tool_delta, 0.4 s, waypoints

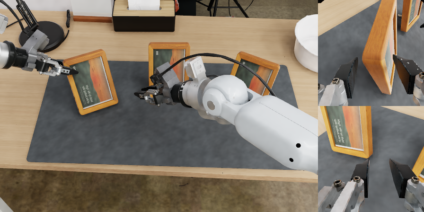R -52 757 631, -70 53 48, 67 24 71, 30. L -249 709 675, 67 65 36, 65 -27 -71, 51. Camera 841, 0 79 61, 100 0 0

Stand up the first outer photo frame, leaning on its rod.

R438547365500500500500 L500509413499500500501
